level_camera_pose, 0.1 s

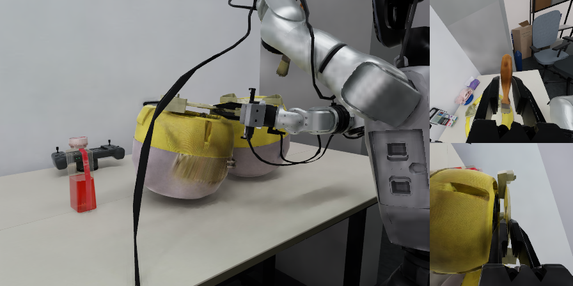R 7 96 811, -98 -11 18, 13 -99 9, 4. L 202 -114 927, 60 21 77, 72 29 -63, 18. Camera 319, 0 21 98, 100 0 0
R502524453402489518513401509004 L551471482560521577572529437018

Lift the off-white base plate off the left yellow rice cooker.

R502521453403486518516402508000 L550471482559519578573529438000
